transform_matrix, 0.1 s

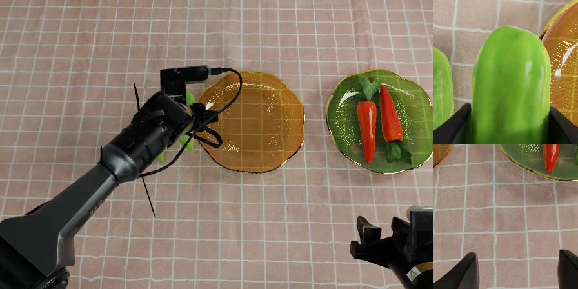R 209 -291 152, 58 1 -81, 0 -100 -2, 51. L 427 52 91, 37 -1 -93, 6 -100 4, 43. Camera 154 -27 745, 31 2 -95, 1 -100 -2
right matrix: 0.813 -0.003 0.582 0.209 -0.014 -1.000 0.014 -0.291 0.582 -0.020 -0.813 0.152; gripper: 0.051
left matrix: 0.927 0.062 0.371 0.427 0.073 -0.997 -0.014 0.052 0.369 0.040 -0.928 0.091; gripper: 0.043

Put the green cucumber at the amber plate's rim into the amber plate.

right matrix: 0.812 -0.008 0.584 0.210 -0.011 -1.000 0.002 -0.294 0.584 -0.008 -0.812 0.154; gripper: 0.052
left matrix: 0.935 -0.007 0.356 0.444 0.034 -0.994 -0.108 -0.022 0.354 0.113 -0.928 0.081; gripper: 0.000
